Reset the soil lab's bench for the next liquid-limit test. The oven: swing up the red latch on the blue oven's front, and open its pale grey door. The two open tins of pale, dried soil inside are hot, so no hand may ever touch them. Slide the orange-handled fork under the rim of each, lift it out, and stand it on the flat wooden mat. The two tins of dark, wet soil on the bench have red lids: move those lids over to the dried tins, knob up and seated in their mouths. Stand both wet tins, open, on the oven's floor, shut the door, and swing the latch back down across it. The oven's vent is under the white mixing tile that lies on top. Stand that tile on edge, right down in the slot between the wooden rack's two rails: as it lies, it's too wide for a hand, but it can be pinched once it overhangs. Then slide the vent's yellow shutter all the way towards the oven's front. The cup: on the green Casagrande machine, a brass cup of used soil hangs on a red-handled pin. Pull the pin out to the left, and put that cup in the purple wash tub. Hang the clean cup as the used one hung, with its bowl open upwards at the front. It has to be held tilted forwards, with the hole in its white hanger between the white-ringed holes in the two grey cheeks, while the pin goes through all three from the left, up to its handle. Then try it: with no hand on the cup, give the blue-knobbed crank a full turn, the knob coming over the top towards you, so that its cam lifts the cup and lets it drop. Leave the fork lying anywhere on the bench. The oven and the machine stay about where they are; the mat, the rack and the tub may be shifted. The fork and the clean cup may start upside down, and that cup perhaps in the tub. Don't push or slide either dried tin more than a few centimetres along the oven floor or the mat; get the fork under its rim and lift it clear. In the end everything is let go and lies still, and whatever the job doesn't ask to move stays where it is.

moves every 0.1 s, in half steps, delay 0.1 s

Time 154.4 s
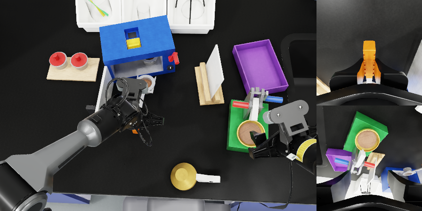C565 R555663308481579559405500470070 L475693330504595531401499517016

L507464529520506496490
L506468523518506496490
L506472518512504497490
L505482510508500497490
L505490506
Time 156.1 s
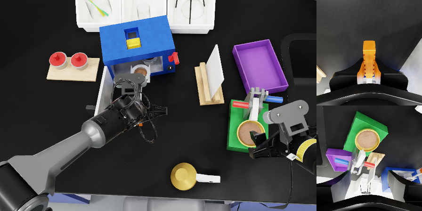C565 R555663308481579559405500470070 L477690334500591541400501496016

L476518539497460506490
L470512557497480506490
L463508570499494508490
L459506574497498508490
L467508568497500508490
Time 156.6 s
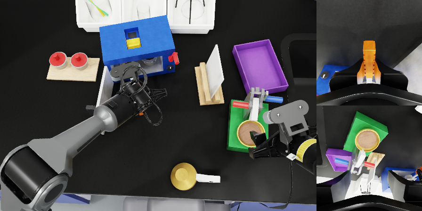C565 R555663308481579559405500470070 L475691345492591541403503474016

L472512561497502506490
L479528534497502506490
L487540511496502504490
L494548499
L493550495
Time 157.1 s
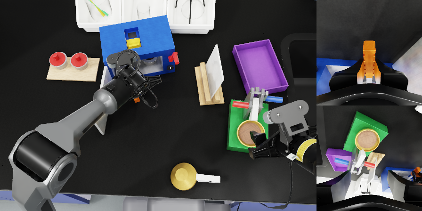C565 R555663308481579559405500470070 L472695356491591541403502474016

L494540479497500506490
L496526462495500507490
L502518439495500507490
L508514423495500507490
L511510412497500506490
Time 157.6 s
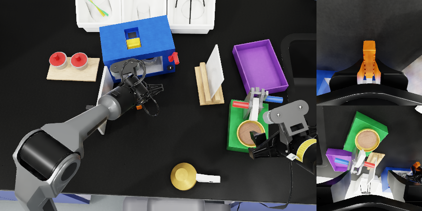C565 R555663308481579559405500470070 L473701351491591540403501475016

L509510409497500506490
L508500401497500506490
L505492395495500507490
L485438415495508509490
L464388439497514510490
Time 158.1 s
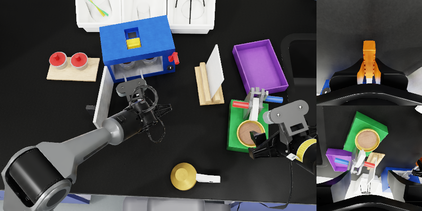C565 R555663308481579559405500470070 L479699335494591541403504477016

L441362456495520513490
L434358462493522513490
L401406474491524513490
L370452483491524513490
L340496492491524513490
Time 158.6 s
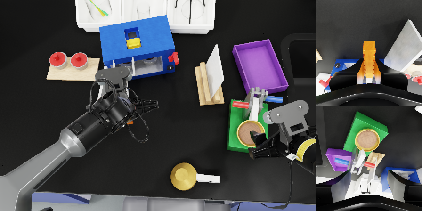C565 R555663308481579559405500470070 L468671330499590544401503490016

L326522493489524513490
L325528498491526509490
L329528503492528505490
L354544505494528503490
L380562506494526501490
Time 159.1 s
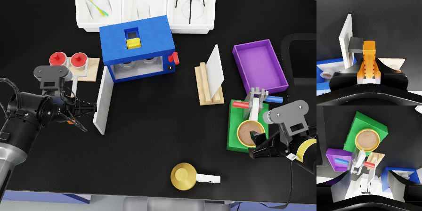C565 R555663308481579559405500470070 L431670330499591542400497503016

L424604508494524497490
L457636512493520495490
L479658512491516495490
L487658511491512495490
L495628507493506495490
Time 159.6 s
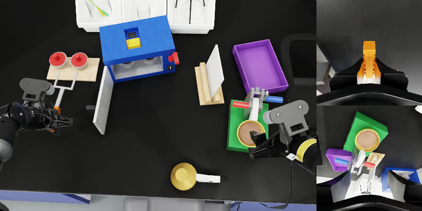C565 R555663308481579559405500470070 L415689331503592539402495519016

L502600502495502492490
L508568497495498492490
L511552493495496490490
L511538491493496491490
L513532489493496491490
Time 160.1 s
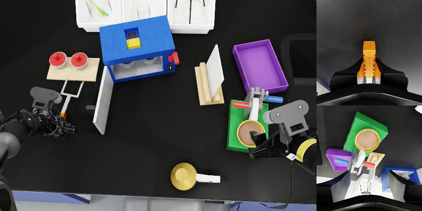C565 R555663308481579559405500470070 L413703333504592540403495523016

L513526487493496491490
L513524487493494491490
L511524487493494491490
L511524487491494491490
L509520489493496493490
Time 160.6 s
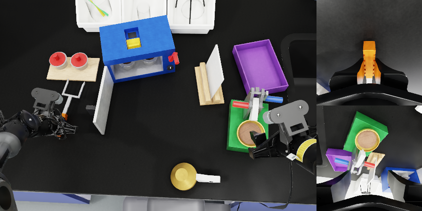C565 R555663308481579559405500470070 L414704333506592539403496523016

L507514491496498496490
L505508493
L502502498
hold
hold
L500502498498500500515
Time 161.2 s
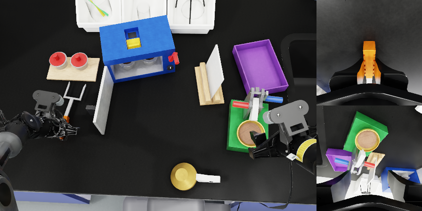C565 R555663308481579559405500470070 L415706332507592538402499521016

L500502498498500500515
L504460500500500500512
L506420499
L556404492504512498500
L605408483506524497500
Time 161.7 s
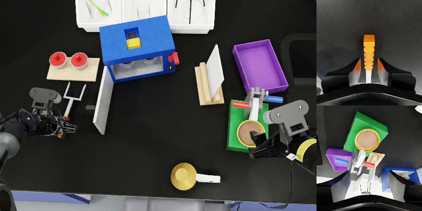C565 R555663308481579559405500470070 L415700332507592538402499520029

L641436480508526495500
L647452483508522497500
L634472494508512497500
L621488500508504497500
L613490509512496497500
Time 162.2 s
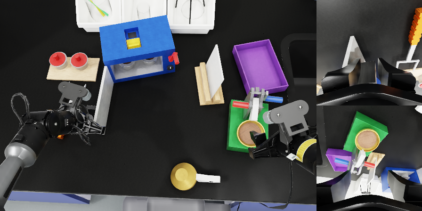C565 R555663308481579559405500470070 L441689328514590540406500534029

L614488515516492494500
L615486523518492494500
L614484531518492494500
L611480543519492494500
L608476553521492494500
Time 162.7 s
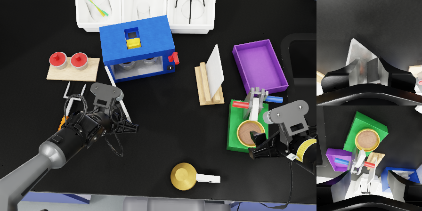C565 R555663308481579559405500470070 L463689329513588546404500527029

L602472570524492496500
L595466581526492495500
L584462594528492497500
L572458599528492497500
L559458605526492499500
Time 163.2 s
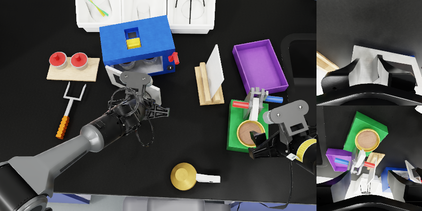C565 R555663308481579559405500470070 L482689342511582556402501518029

L547458608524492500500
L534458593522494500500
L520456580522494502500
L505458554518496502500
L495458533515498505500
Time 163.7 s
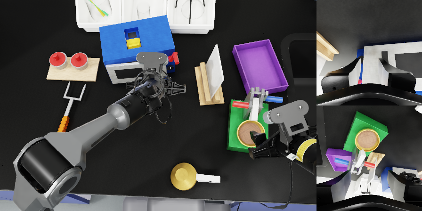C565 R555663308481579559405500470070 L492688358510577563401502513029

L490458519513500505500
L489460515513500505500
L489460515511502505500
L489460515511502505500
L489464511510502503500
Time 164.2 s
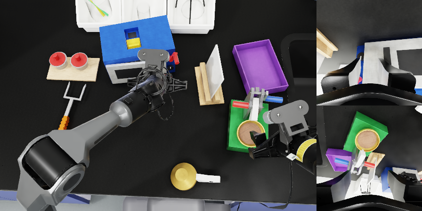C565 R555663308481579559405500470070 L492687360509576565401502512029

L491472507508500503500
L492480505
L492492503
L494496501
L496496500
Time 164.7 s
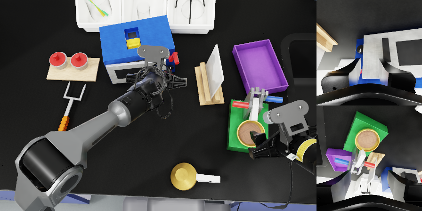C565 R555663308481579559405500470070 L492684362509573567401500514029

L496498500
hold
hold
hold
hold
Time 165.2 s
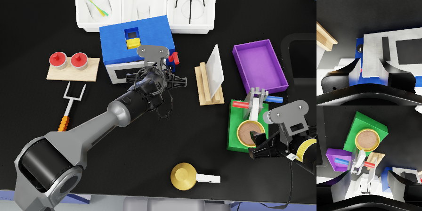C565 R555663308481579559405500470070 L492683362510573568401501513029

L498504504500500500470
L497504508500500500470
L506508518502500498483
L519512524504502496500
L523518532504502496500
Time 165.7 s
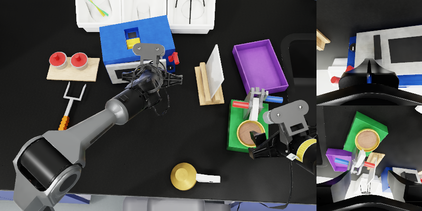C565 R555663308481579559405500470070 L488683364506573568401498510000

L524526536504502496500
L526528534504502496500
L523528532
L520526522502502496500
L518524514
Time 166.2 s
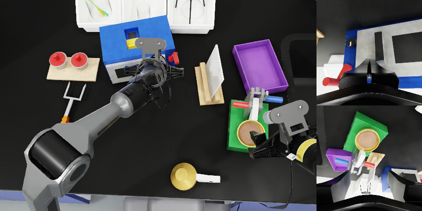C565 R555663308481579559405500470070 L490685370505570571400498508000

L515520513
L515518513
L513516511
L511514511
L511512511
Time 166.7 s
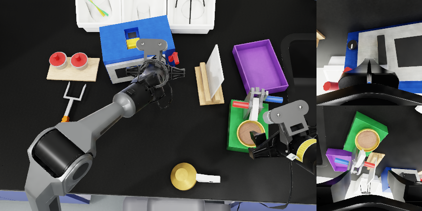C565 R555663308481579559405500470070 L490686371505571571400499508000

L511512511
L511512511
L511512511
L511512511
L511512511
L511512511
L511512511
L511512511
L525506485
L538498460
L575478444
L610458433500506498500
L629442463502508496500
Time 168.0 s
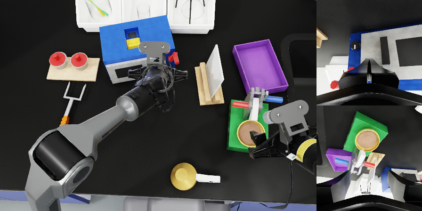C565 R555663308481579559405500470070 L494684367503570572400498506000

L630442495501506494500
L581472528498506496500
L541492544498508498500
L503508528498508498500
L479508512498506498500
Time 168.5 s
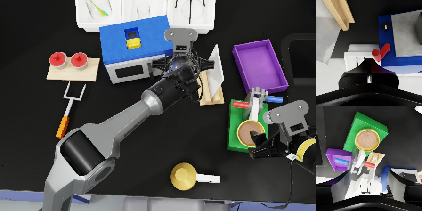C565 R555663308481579559405500470070 L509675370505568573400500507000

L471506495498506498500
L463508488498506498500
L470508483500508496500
L478510482501510494500
L484518485501510494500
